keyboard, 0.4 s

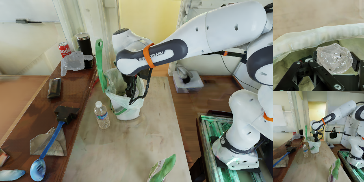R -16 568 555, 14 99 -6, -17 -4 -98, 66. Camera 726, 0 69 72, 100 0 0

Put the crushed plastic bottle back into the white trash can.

> x40
